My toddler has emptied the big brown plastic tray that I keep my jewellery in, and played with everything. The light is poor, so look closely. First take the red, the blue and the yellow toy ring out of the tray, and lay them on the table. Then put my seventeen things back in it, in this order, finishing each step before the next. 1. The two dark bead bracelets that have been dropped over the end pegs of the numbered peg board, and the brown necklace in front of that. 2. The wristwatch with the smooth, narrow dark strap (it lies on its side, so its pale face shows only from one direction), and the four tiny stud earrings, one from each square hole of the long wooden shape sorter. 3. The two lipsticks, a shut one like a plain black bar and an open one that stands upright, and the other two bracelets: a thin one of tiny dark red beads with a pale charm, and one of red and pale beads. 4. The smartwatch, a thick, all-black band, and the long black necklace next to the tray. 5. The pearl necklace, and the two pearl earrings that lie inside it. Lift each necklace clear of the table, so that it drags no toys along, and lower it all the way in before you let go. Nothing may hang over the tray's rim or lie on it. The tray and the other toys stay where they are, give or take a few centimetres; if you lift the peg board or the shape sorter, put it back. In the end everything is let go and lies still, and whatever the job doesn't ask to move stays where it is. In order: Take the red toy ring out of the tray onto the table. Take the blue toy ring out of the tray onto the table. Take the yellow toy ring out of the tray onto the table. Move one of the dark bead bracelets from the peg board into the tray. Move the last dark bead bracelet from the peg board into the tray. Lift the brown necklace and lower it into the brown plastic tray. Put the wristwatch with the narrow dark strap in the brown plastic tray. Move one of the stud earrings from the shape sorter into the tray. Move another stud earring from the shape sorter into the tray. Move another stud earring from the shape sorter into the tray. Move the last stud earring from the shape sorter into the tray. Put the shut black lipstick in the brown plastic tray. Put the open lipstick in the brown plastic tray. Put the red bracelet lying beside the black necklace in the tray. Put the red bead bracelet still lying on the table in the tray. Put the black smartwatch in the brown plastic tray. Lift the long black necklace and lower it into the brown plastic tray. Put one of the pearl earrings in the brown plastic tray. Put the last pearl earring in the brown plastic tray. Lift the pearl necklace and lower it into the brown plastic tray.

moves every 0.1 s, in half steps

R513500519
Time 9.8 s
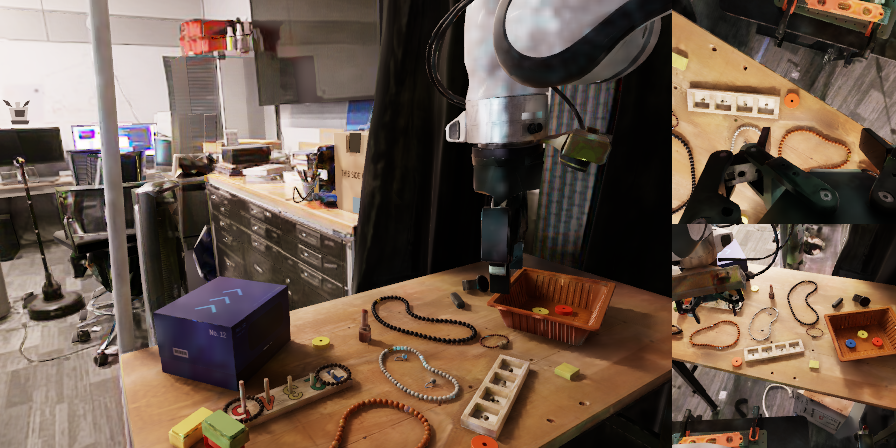C515 R552557377507600495450499414082e628471292

R526498536
R541498560502502502500
R554496579
R559496591502502502500
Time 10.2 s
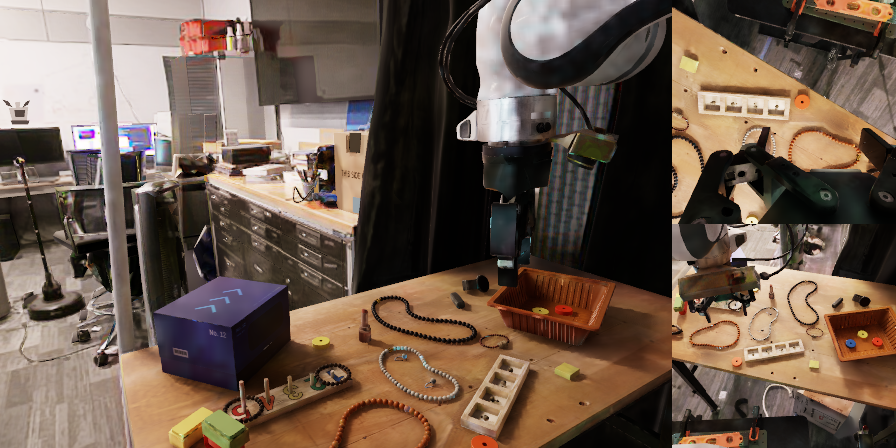C515 R557557383506600495448499414082e628470294

R559496593502502500500
R557496595
R555496595502502500500
R555496595
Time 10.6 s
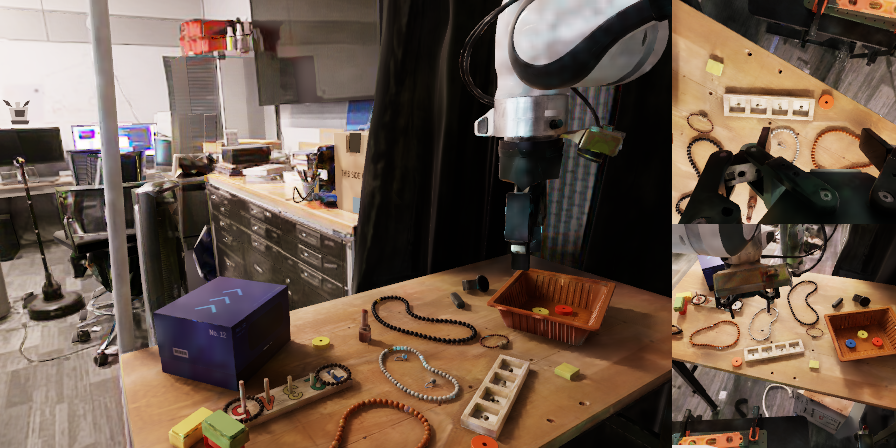C515 R566556395505600495446498416082e626469297

R557496595504502500500
R559494595
R559494595
R559494595502502498500
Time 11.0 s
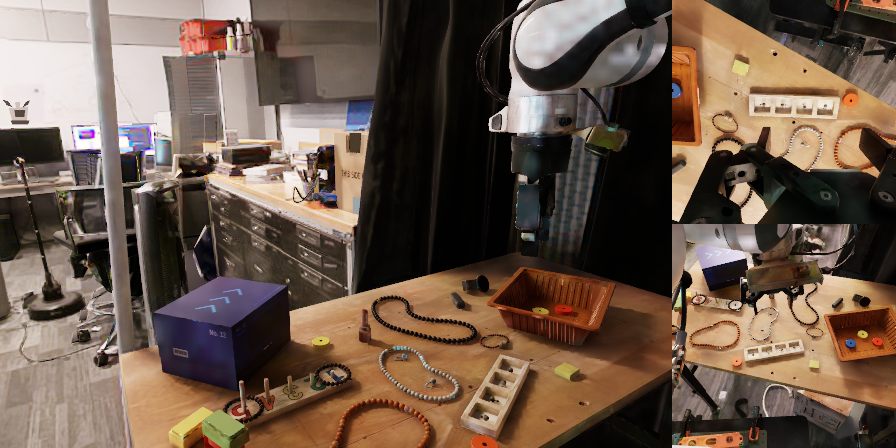C515 R574556407504600496445499417082e623468302

R561496598
R561496598502502498500
R561496598
R561496598504502498500
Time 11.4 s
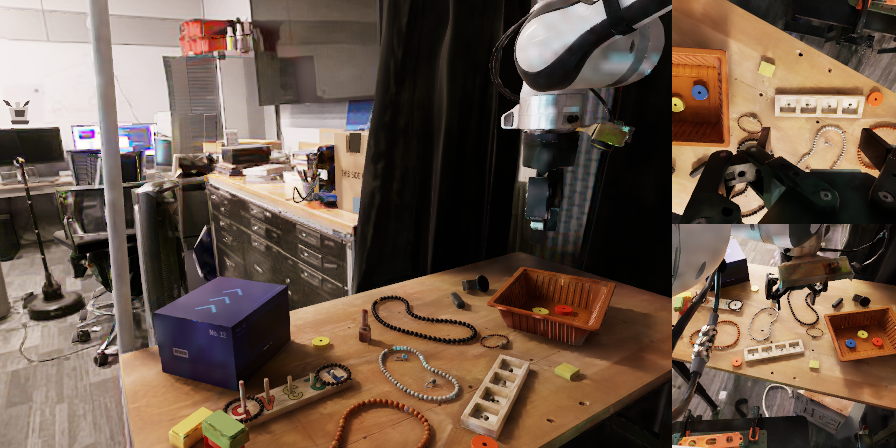C515 R582556419503600496443499418082e619467309

R559496597
R559496597502502500500
R557496595
R555496597502502502500
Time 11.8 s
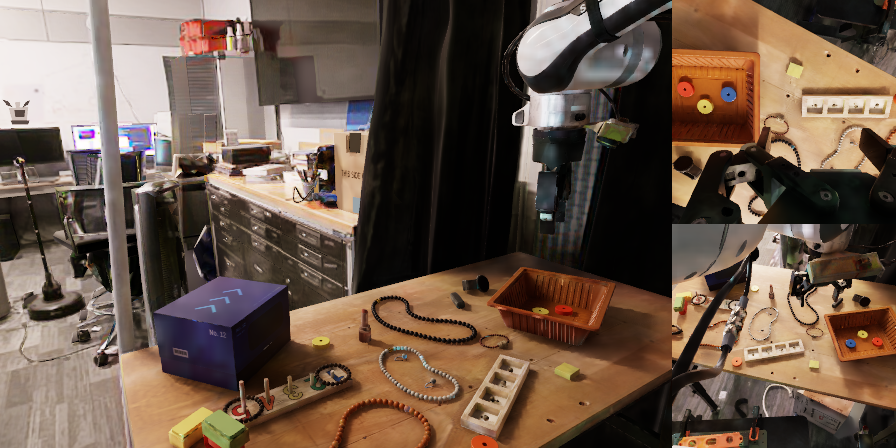C515 R592555431504600498442500419082e615467317

R553496597
R553496597502502504500
R553496597
R555496597
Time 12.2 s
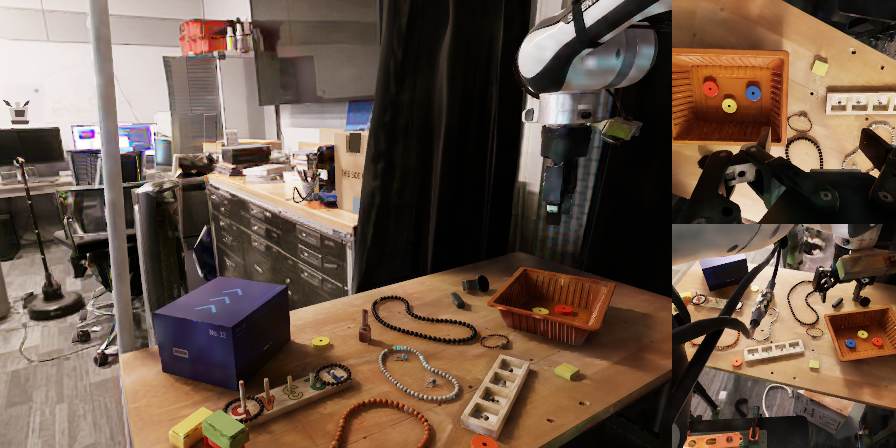C515 R600555444503600499441500420082e610468326

R555496597500502502500
R555496597
R555496595500502502500
R555496593
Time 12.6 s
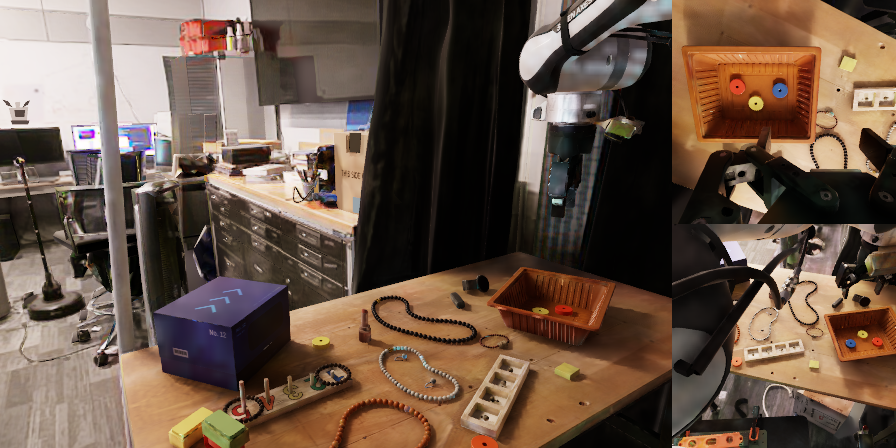C515 R608555456502600500439501421082e606471337

R553496589498502502500
R538494568
R533494562
R527494554
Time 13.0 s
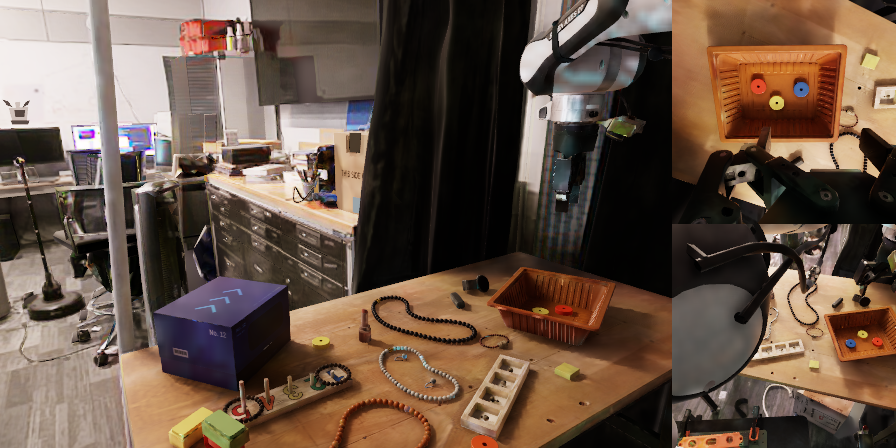C515 R615555466502600500438501422082e603475346

R525494549498500502500
R526494544
R518494533
R515494527
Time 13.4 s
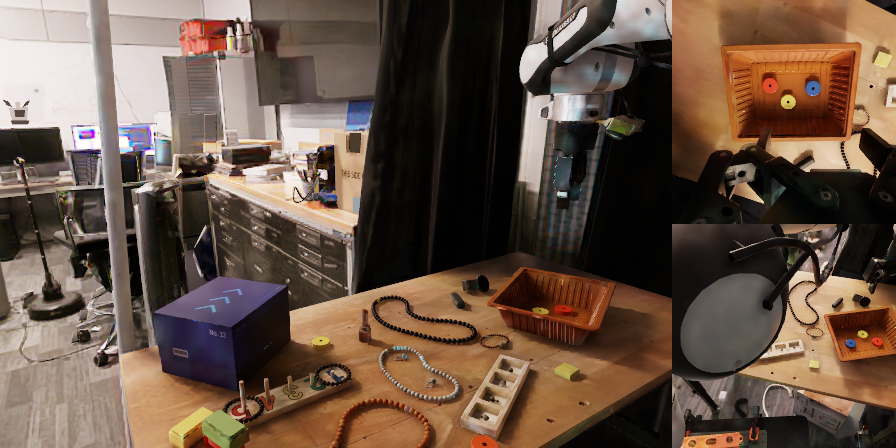C515 R618555471502600500437501422082e602478352

R513494523
R511494523
R513494521500498504500
R513494521
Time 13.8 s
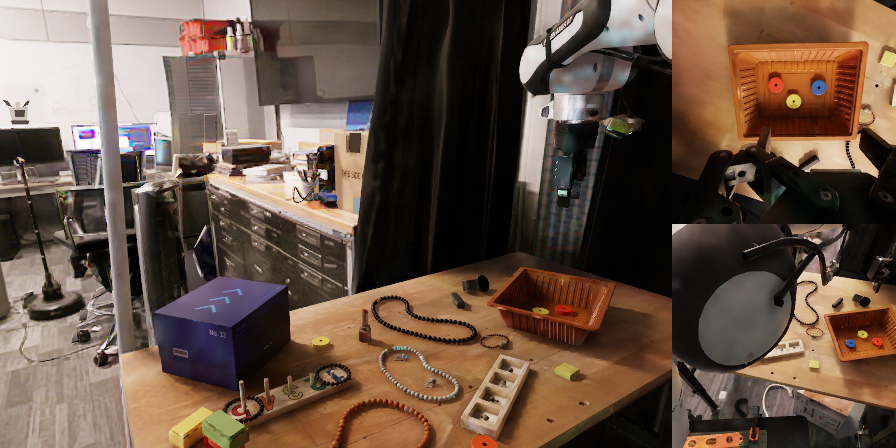C515 R620555474502600500437502422082e602480355

R513494521
R507494514
R503494510
R500496506
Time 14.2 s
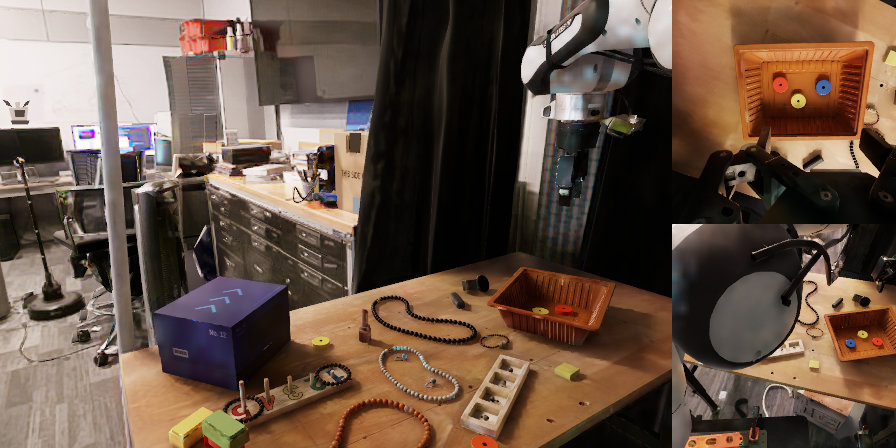C515 R621555476502600501437502422082e602481356

R500496504
R500496504
R500496502
hold
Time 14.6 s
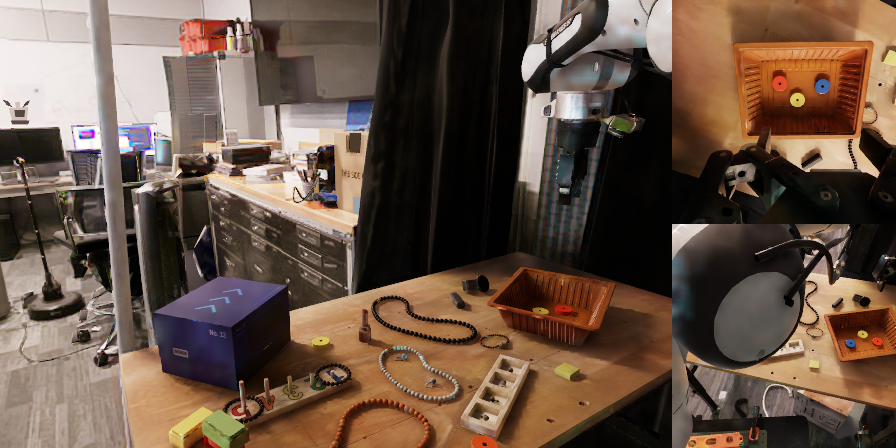C515 R621554476501600500438501422082e602482357

hold
hold
hold
hold
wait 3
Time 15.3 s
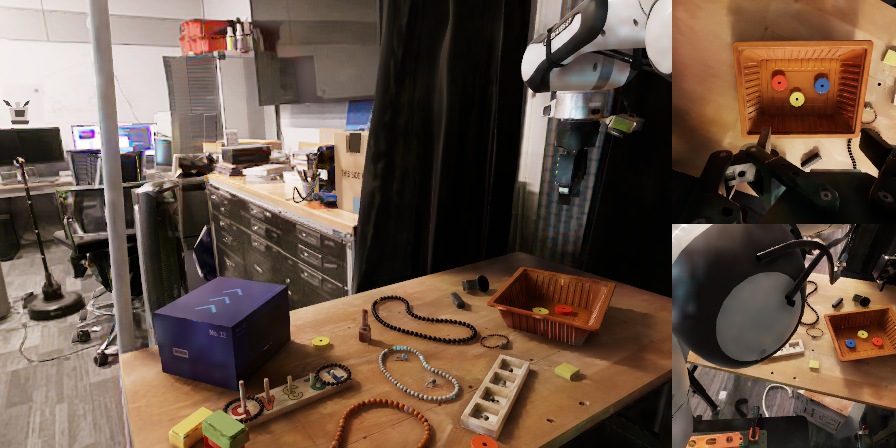C515 R621554477500600500438500422082e602482358

R504522504500488500472
R508544508500476500472
R513572513500462500474
R517592519502454500484
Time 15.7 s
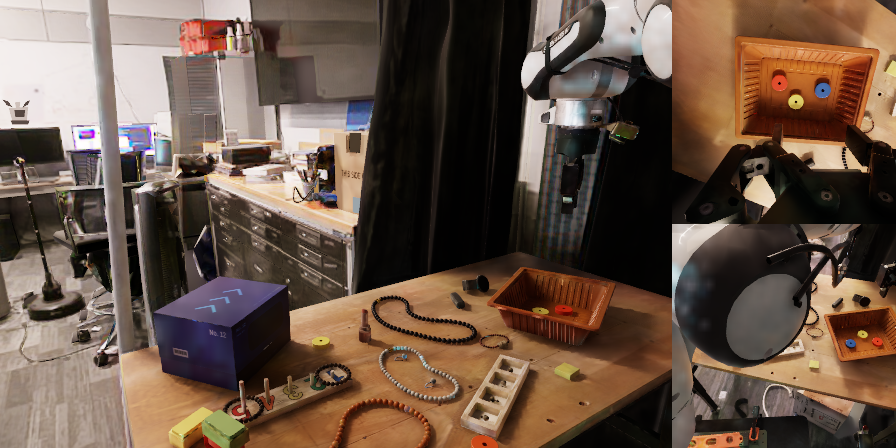C515 R622560477500600499448499414057e602484359

R519604521502450500494
R517606519504448500500
R515602519504446500500
R515598517504446502500
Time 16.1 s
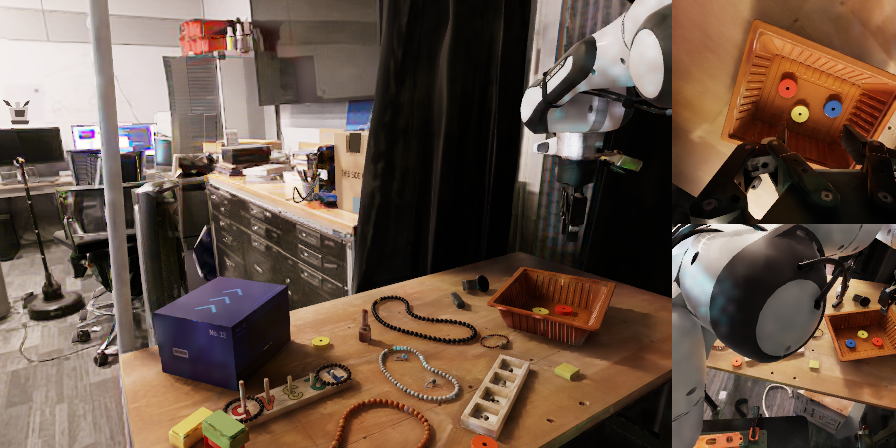C515 R625575480500600498473498404054e603488365

R513596517504446502500
R513596517504444502500
R511594517504448500500
R509588515504452500500
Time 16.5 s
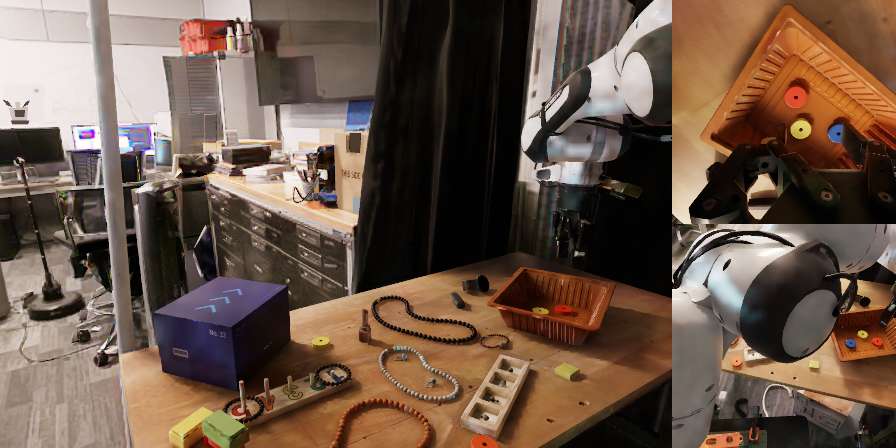C515 R627589482500600498500498400054e604492369

R505568510506464500500
R504554508506478500500
R502544504506488500500
R500536502504494500500
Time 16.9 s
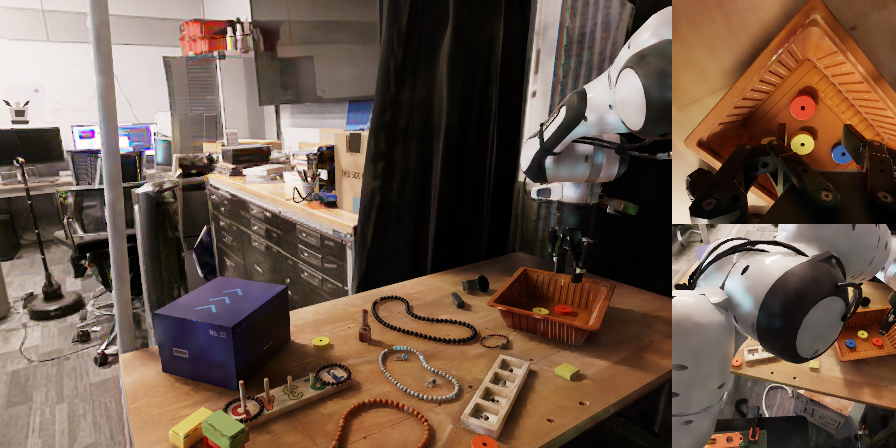C515 R628598483500600498512498401054e605496373

R498534500
R498530502
R498526502
R498518502
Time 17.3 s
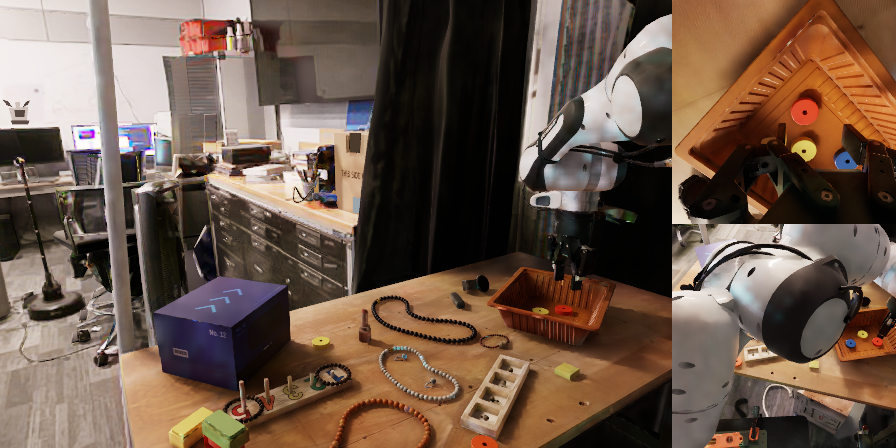C515 R628603484500600498512498401054e605498374

R498516500
R498516500
R500518500
R500518500
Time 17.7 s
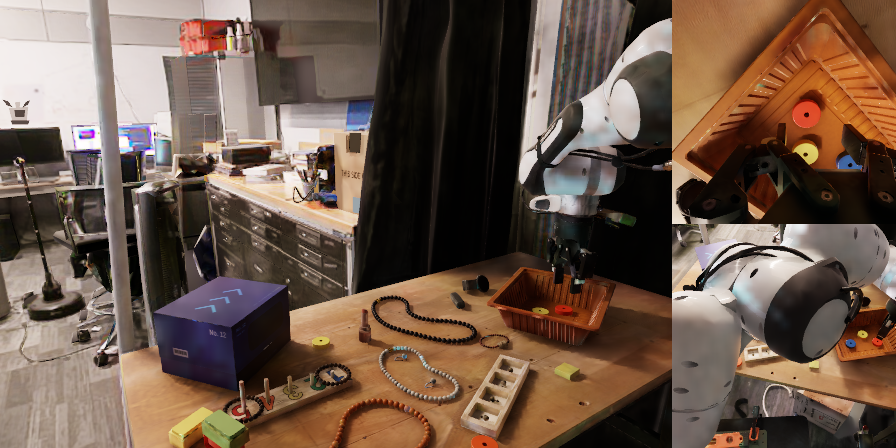C515 R628604484500600498512498401054e605498374

R500514498
R498508498
R498504498
R496502498
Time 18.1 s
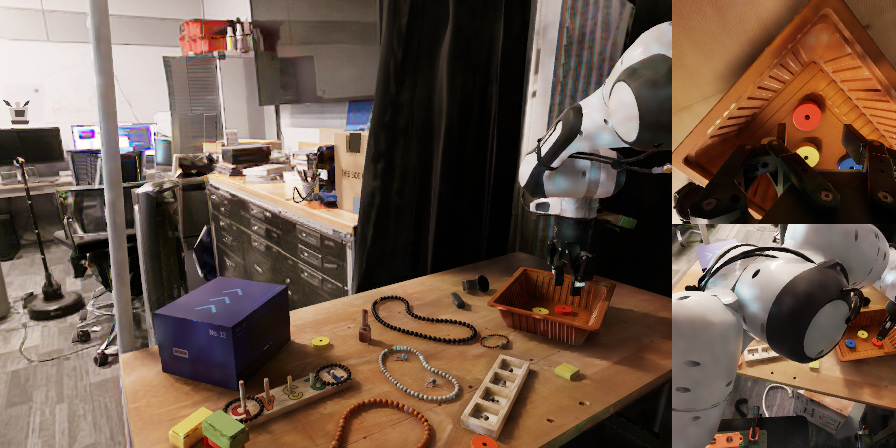C515 R628606484500600498512498401054e605499375

hold
R496502496
R496498494
R496494494
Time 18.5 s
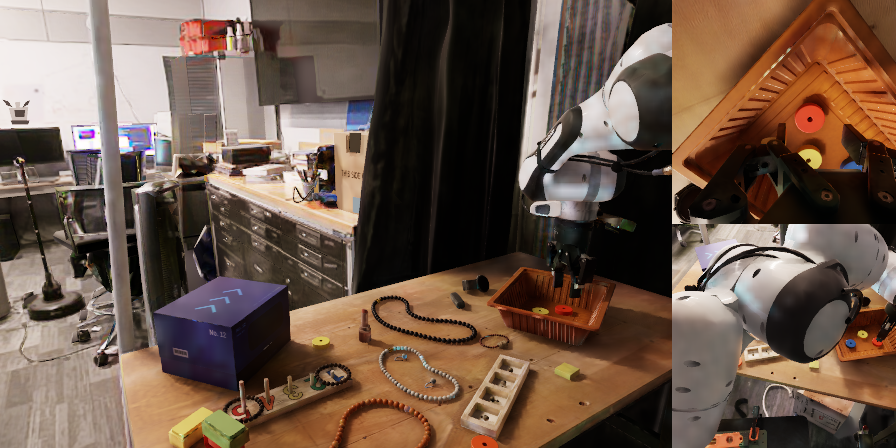C515 R628607484500600499513499401054e605499375

R496492494
R496492496
R498494498
hold
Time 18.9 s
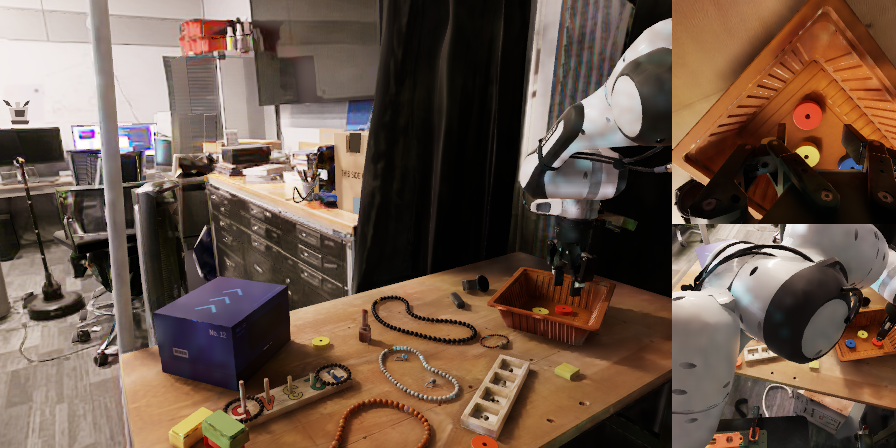C515 R628606484500600500513500401054e605498374

hold
hold
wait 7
R502518502
R502532502
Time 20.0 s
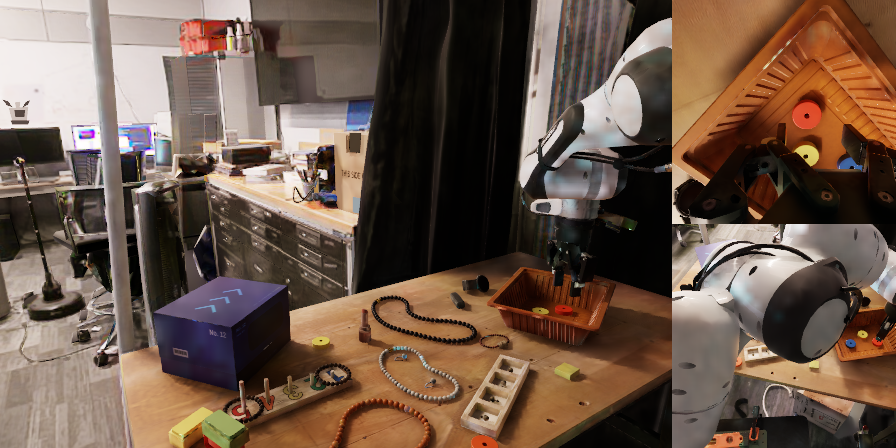C515 R628606483500600500513500401054e605498374

R502532502
R500538504
R500536506
R498528506
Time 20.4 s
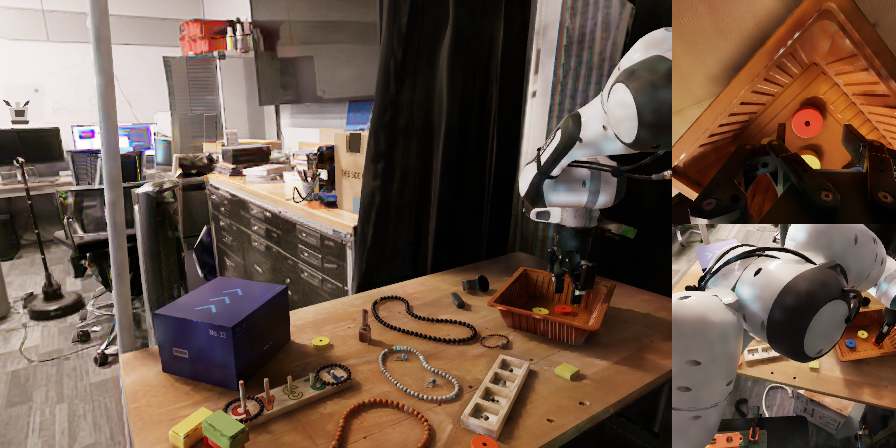C515 R628611483500600499513499401054e605499375

R498526506
R496524506
R496518506
R496518506
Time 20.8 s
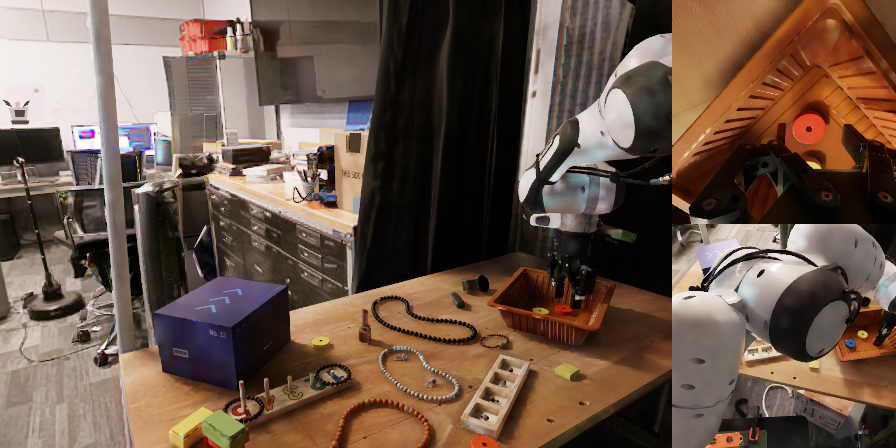C515 R629613483501600499512499401054e605501376

R494520506
R494520506
R494520504
R494518504
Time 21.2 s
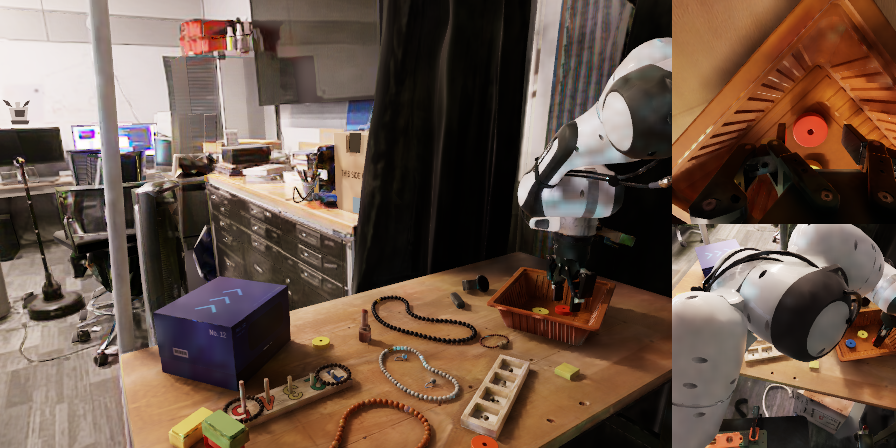C515 R628615483501600499512499401054e605501377

R496516504
R496514504
R496512504
R494510504
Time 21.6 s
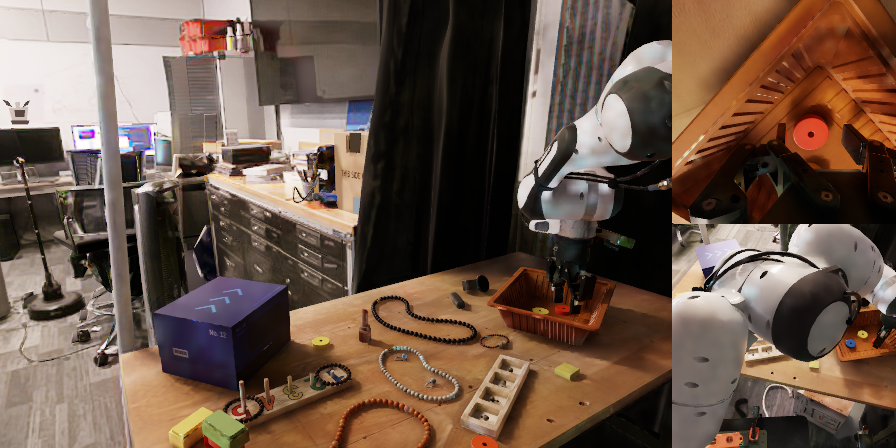C515 R628616483501600499513499401054e605502377

R494508504
R494508506
R496506504
R500506504502500502460
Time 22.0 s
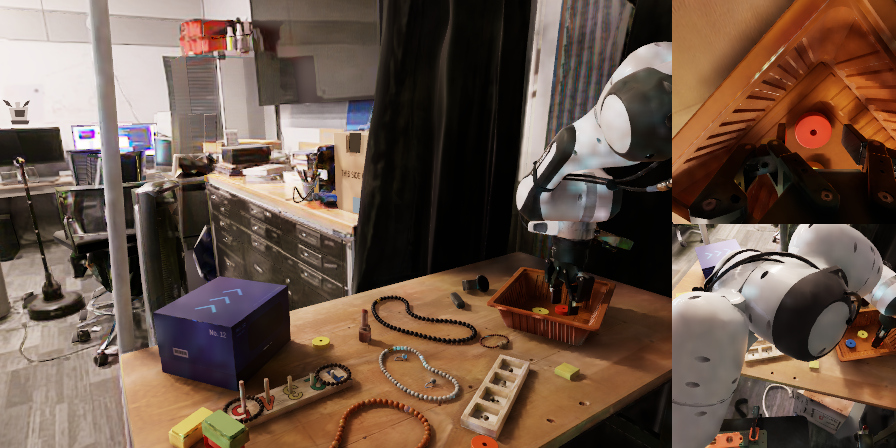C515 R627617484500600500513499401053e605502377

R502502502502500502460
R504500500500500500460
R502500500500500500460
R500498500500500500465
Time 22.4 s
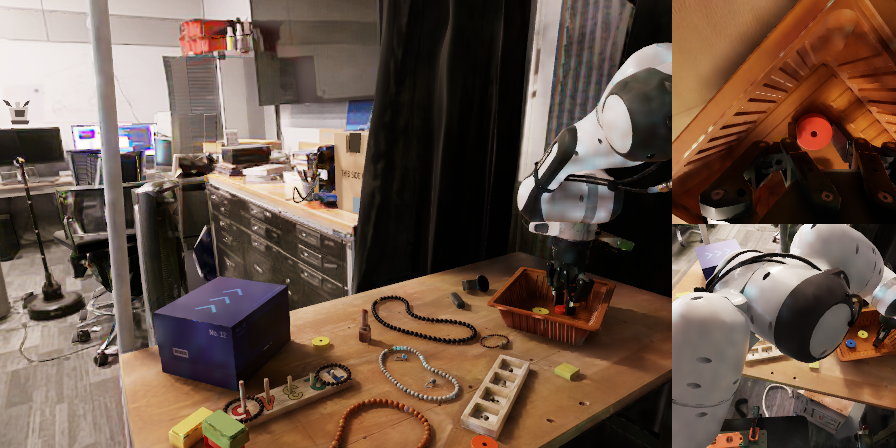C515 R628617484500600500513500401035e605502377

R500498500500500500465
R500498500500500500465
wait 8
R500474500
R500448500
R504412496
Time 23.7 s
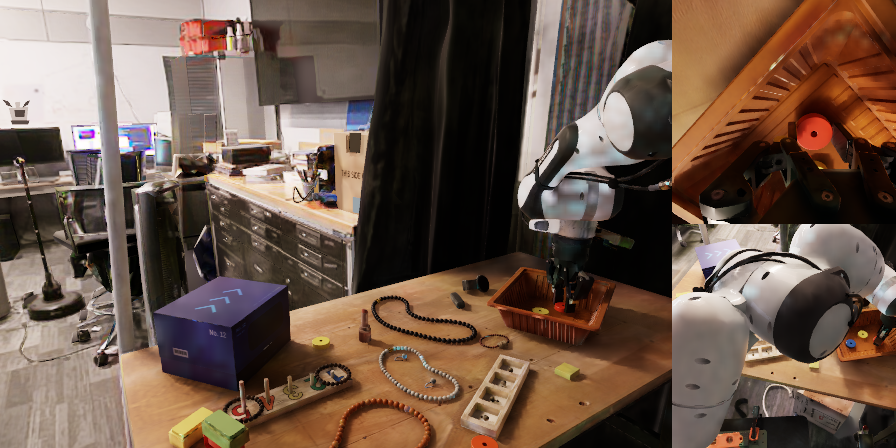C515 R628615485500600501513501401035e605501376

R509386488
R530388474496504498490
R546402461494508498490
R567436446494514498490
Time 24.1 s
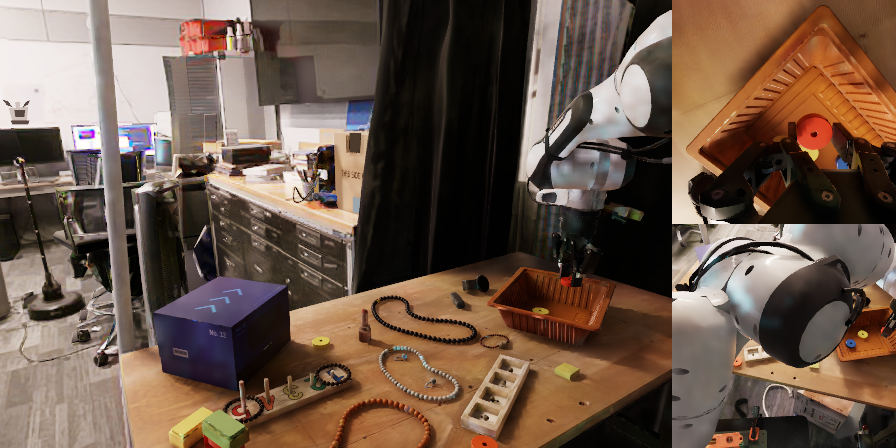C515 R631599484499600503512503401035e607495372

R578466434494516498490
R584488427494518498490
R582498422494518498490
R580502426496518498490
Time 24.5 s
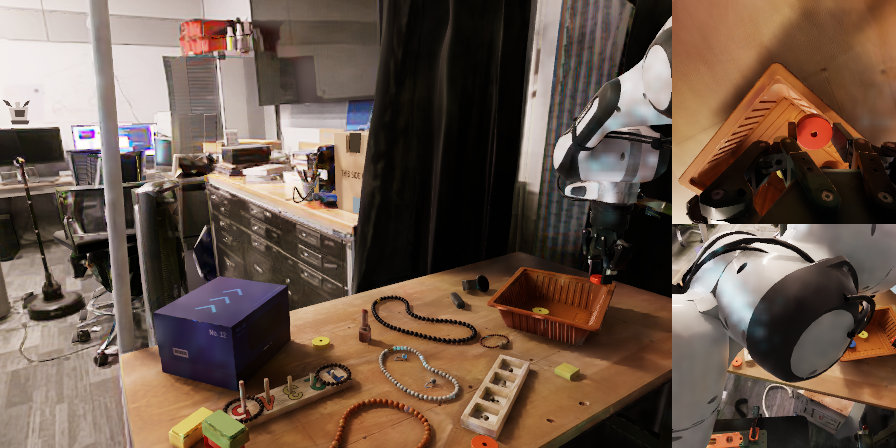C515 R644596476499600501504501400035e611491368

R580504430498516498490
R574520436498514498490
R567536440498514498490
R547558455498510498490
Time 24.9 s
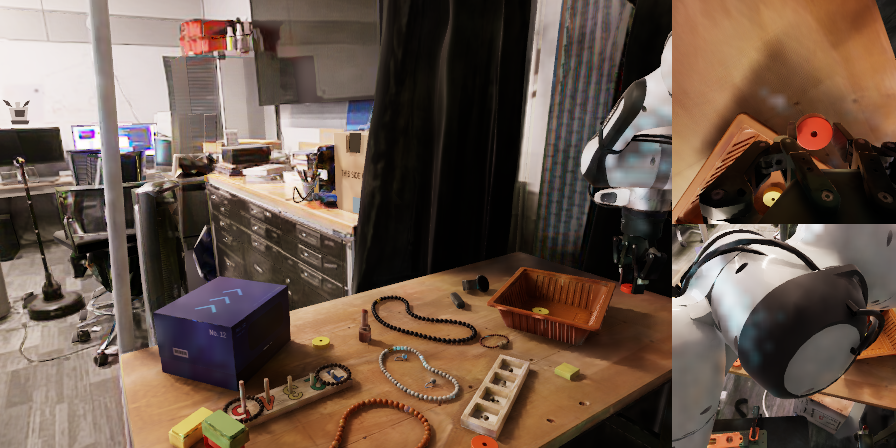C515 R655600468499600500496500400035e614489366

R530566468
R513562481
R504558494
R502552500
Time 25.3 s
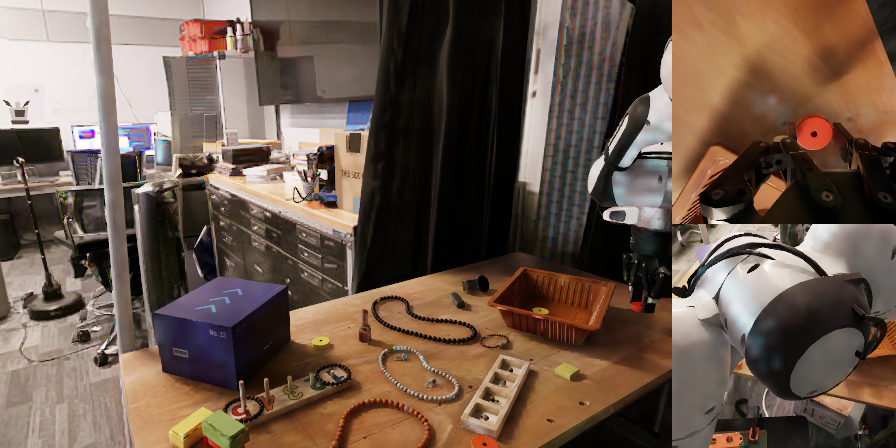C515 R658608464500600499495499400035e614490367

R502544502
R504538502
R504528502
R504524504
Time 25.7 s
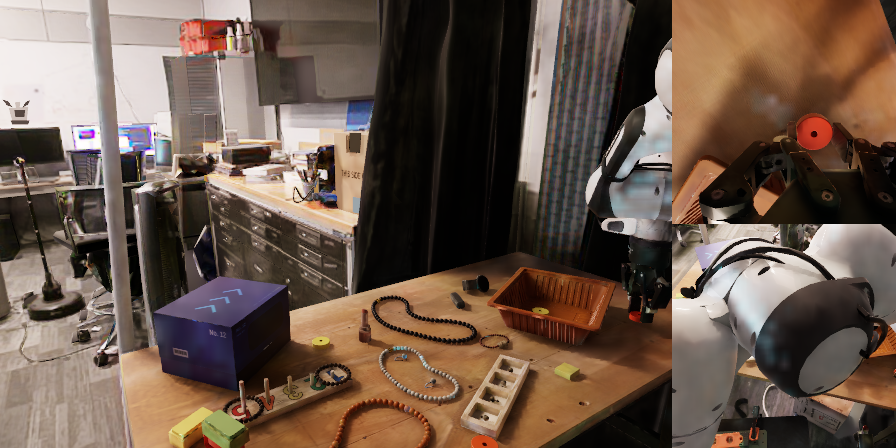C515 R658613464500600499495499400035e614492369

R504522504
R502524504
R504524502
R504522502
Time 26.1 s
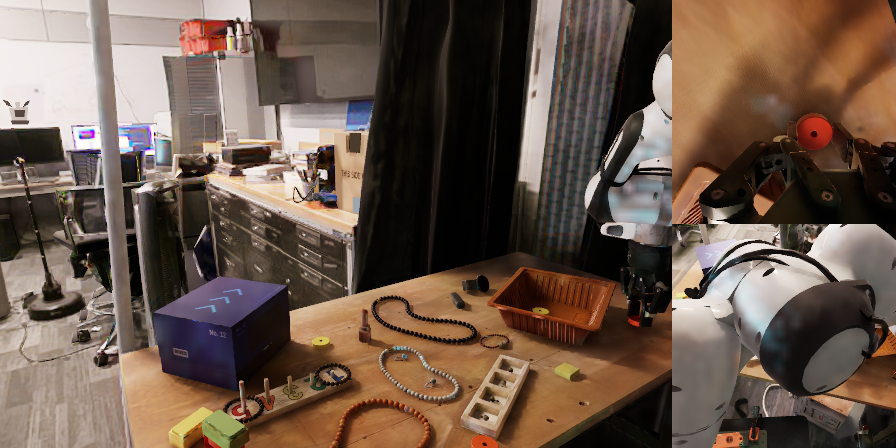C515 R658615464500600499495499400035e615493370

R504518502
R504512502
R502510502
R502508502502500500519
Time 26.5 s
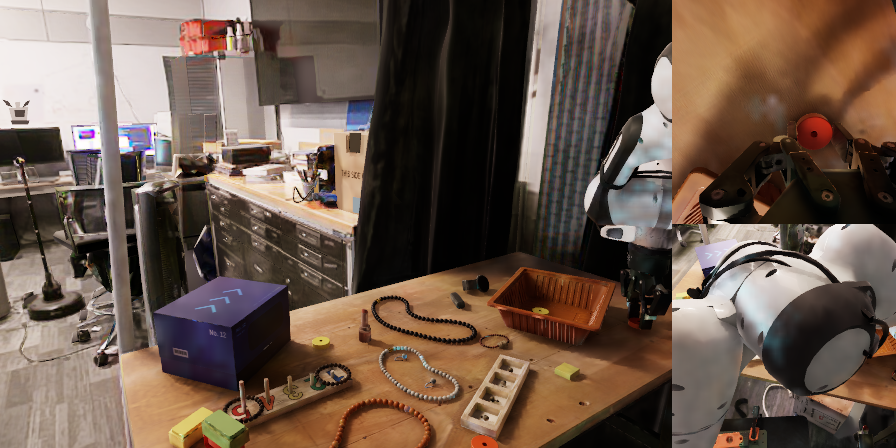C515 R658617464500600499495499400035e615493370

R502506502502500500519
R504506502502500500519
R502504500500500500512
hold
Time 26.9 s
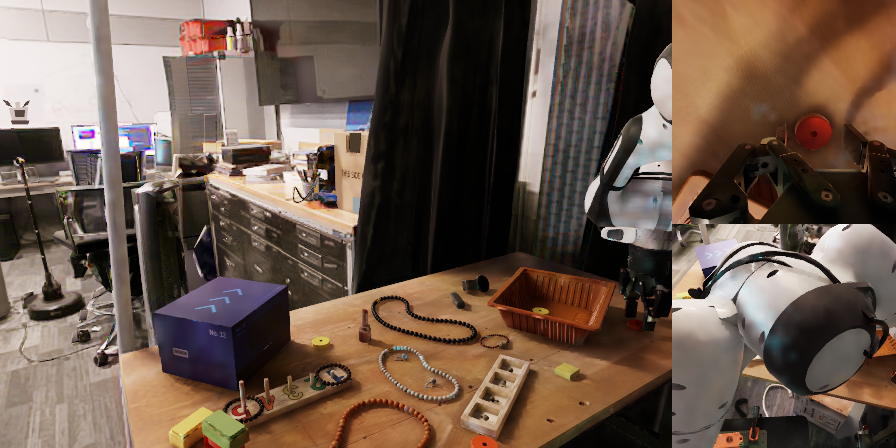C515 R658617465500600500495500400054e615493370

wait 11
R500474502
R500448502
R494412500
R486382495
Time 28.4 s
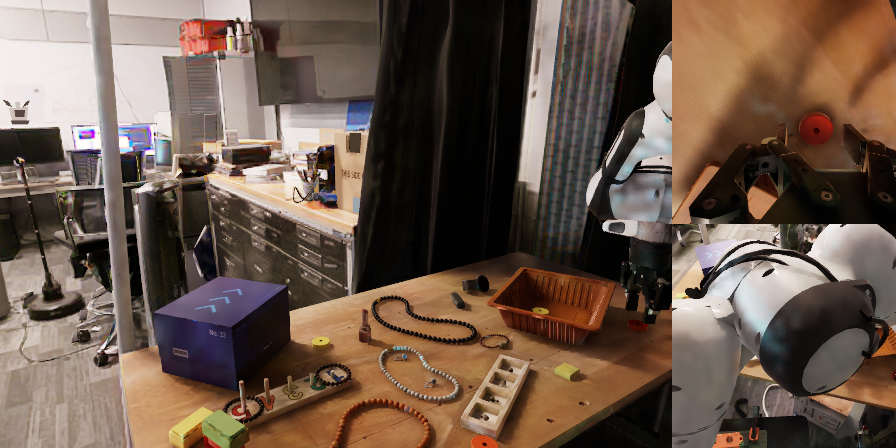C515 R658612466500600501495501400054e614492369

R465382490498498500500
R447394487496496500500
R425426482496494498500
R411456479494494498500
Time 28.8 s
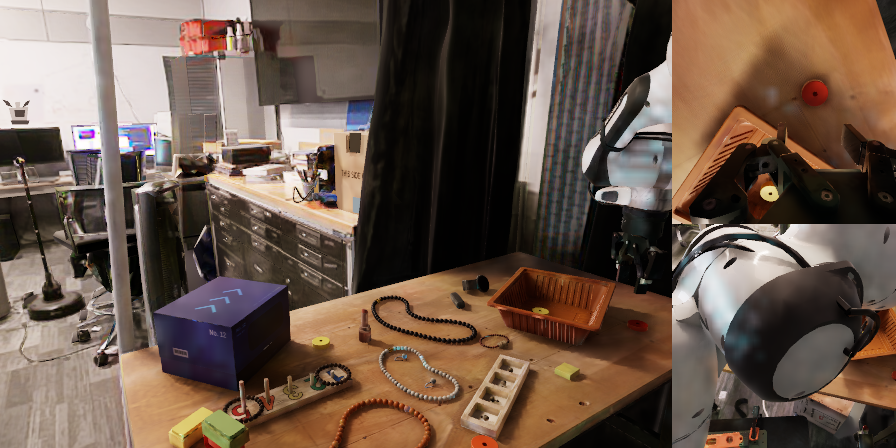C515 R651597468499600502499502400054e612486363

R403482477494494496500
R399494474494492496500
R399498474494492496500
R401496476496492498500
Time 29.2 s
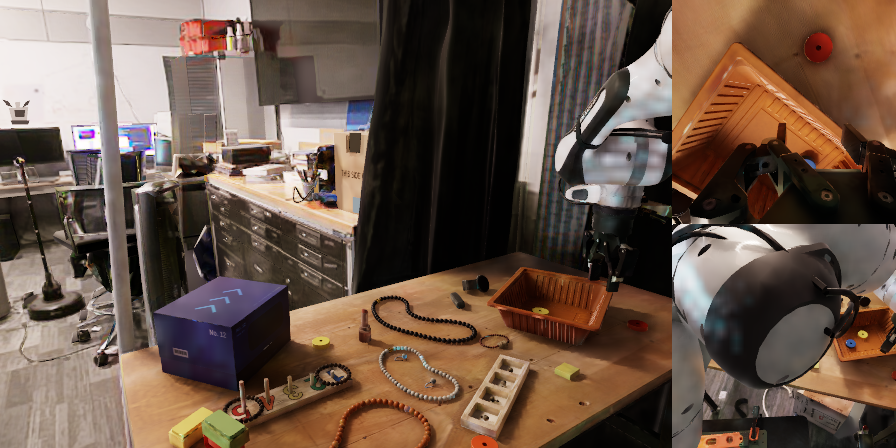C515 R636596467499600500505500400054e608484360

R405494479498494498500
R407492481500494496500
R411500481500492496500
R419506483500492496500
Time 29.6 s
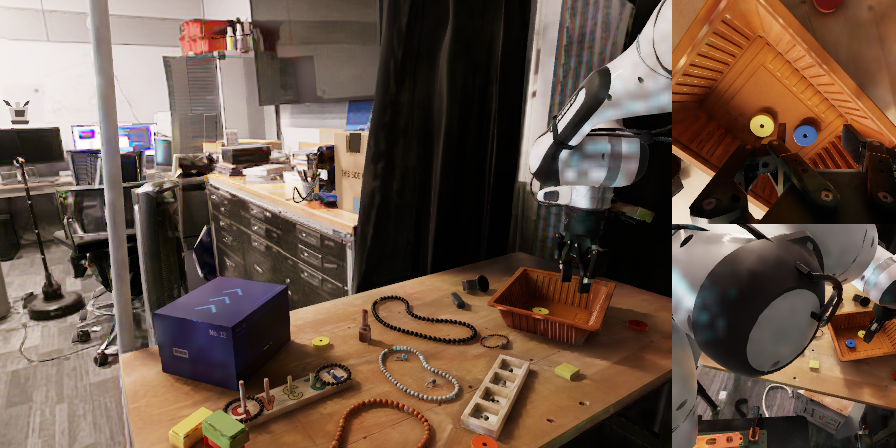C515 R621597467498600500510500401054e605483359

R439508483500494496500
R459518484
R475522487
R483526487
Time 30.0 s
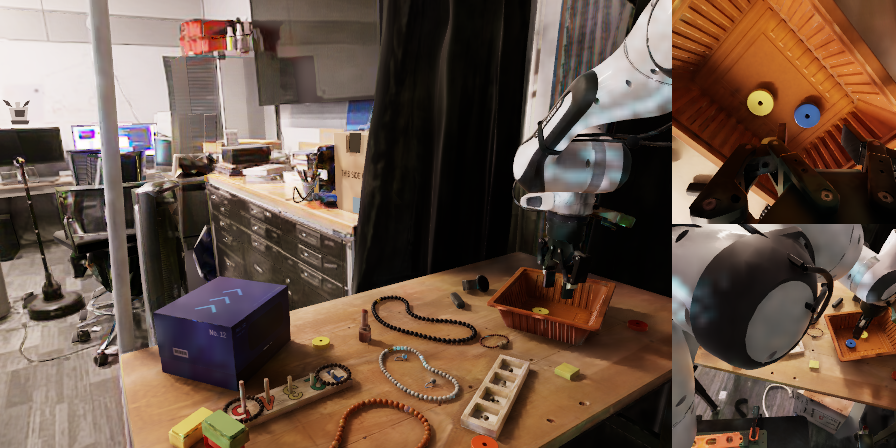C515 R613599466498600500513500401054e603483359

R487526489
R486526493
R488524495
R490522495
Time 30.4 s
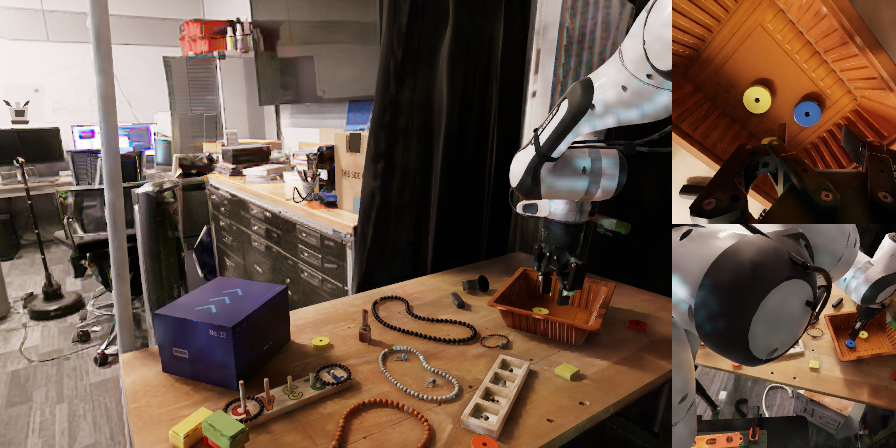C515 R612602465498600500513500401054e602483359

R494522496
R496522496
R498520496
R498516498
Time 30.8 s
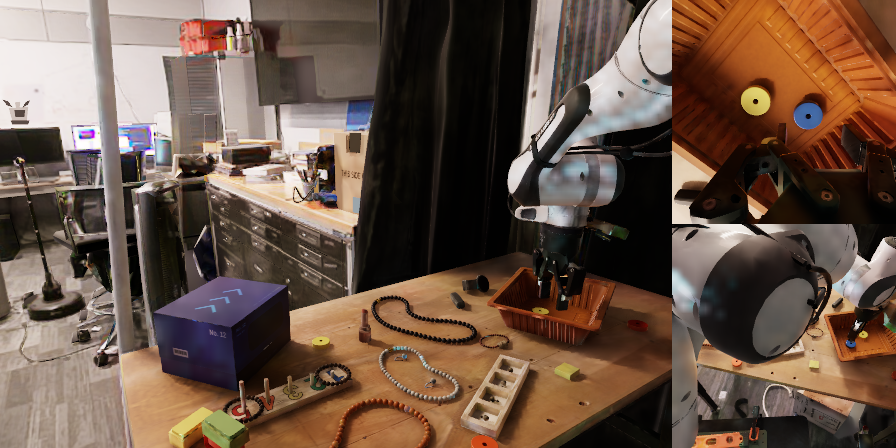C515 R611605465499600499513500401054e602484360

R496510498
R496506498
R496504498
R496504498
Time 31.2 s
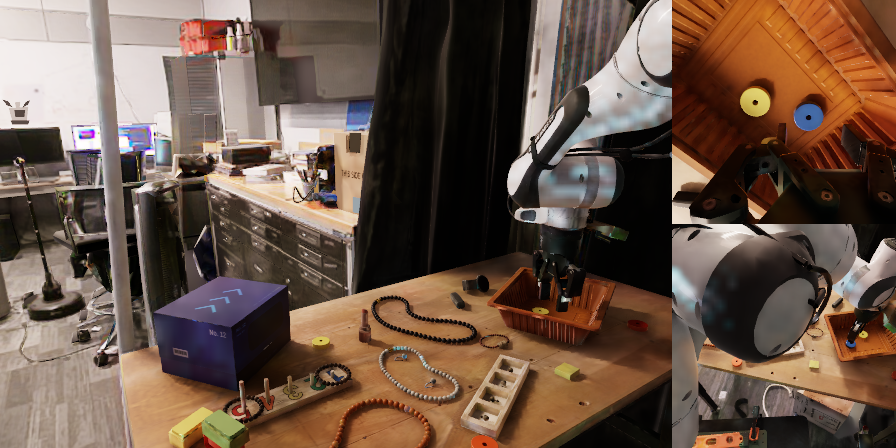C515 R611605465499600500513500401054e602484360

R496504498
R498504496
R500502496
R502500496
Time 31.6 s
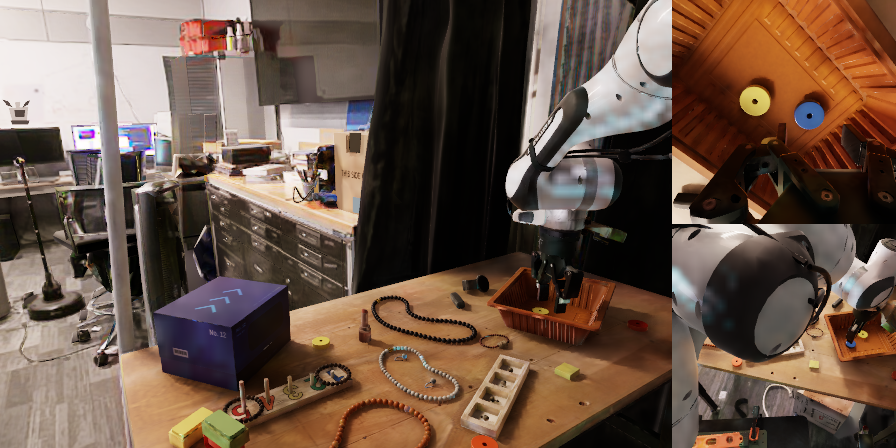C515 R611606465499600500512500401054e602484360

R502498498
R502496498
R502496498
hold
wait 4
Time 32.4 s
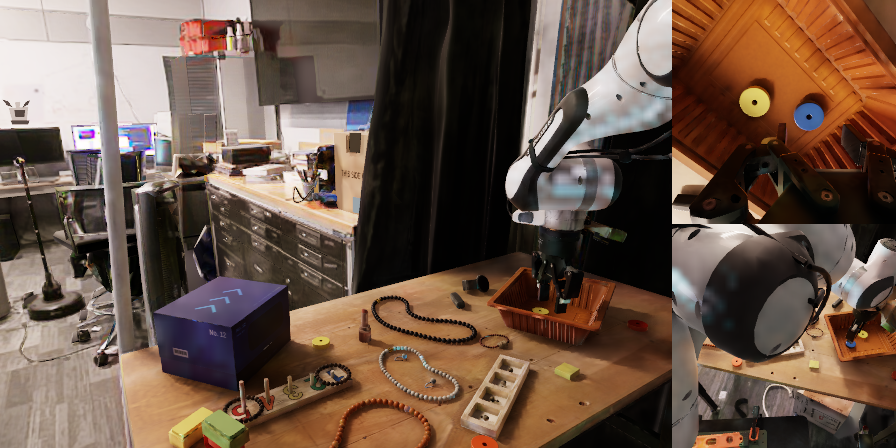C515 R611606465500600500512500401054e602484360

hold
hold
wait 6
R500516500
R500532500
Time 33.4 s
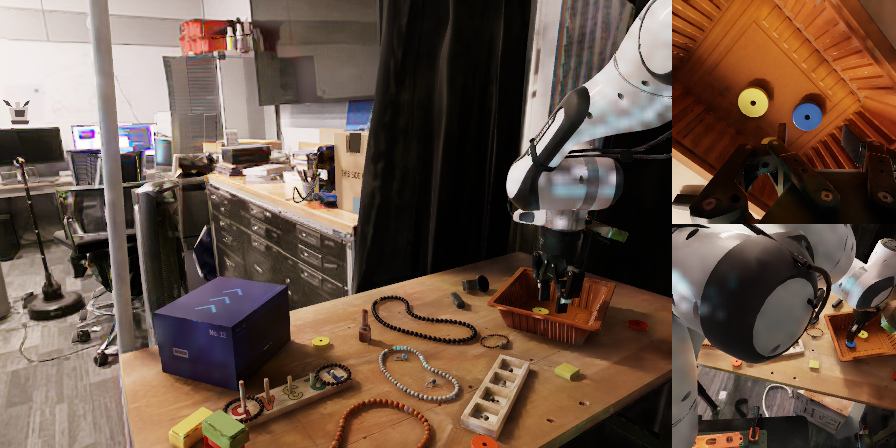C515 R611606464500600500512500401054e602484360

R500530502
R500536506
R500538508
R499534510
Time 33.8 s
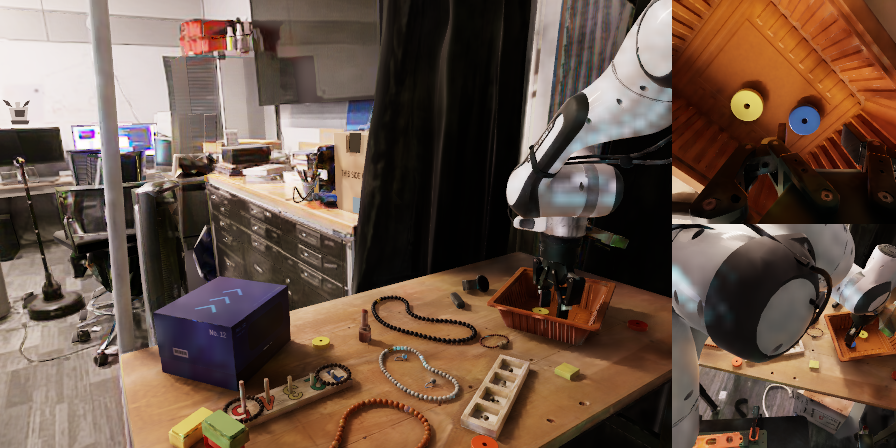C515 R611610463500600499512499401054e602485361

R499534510
R499532512
R499526512
R497526512
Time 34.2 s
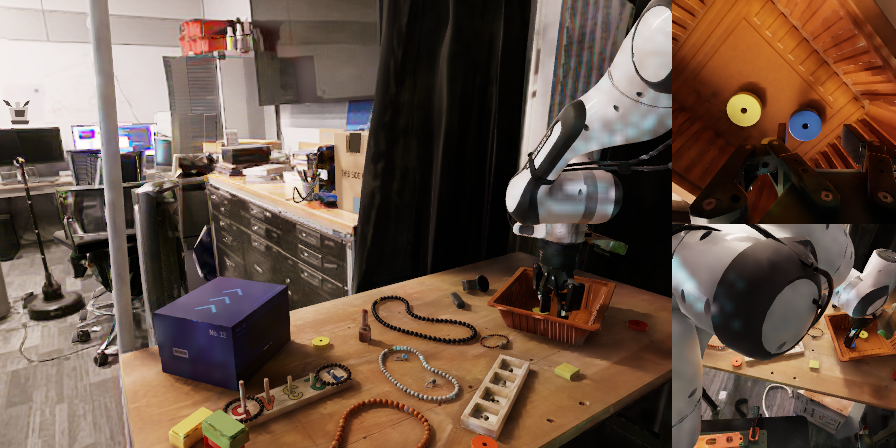C515 R611612463501600499512499401054e601486362

R497526512
R497526512
R497526512
R497524512
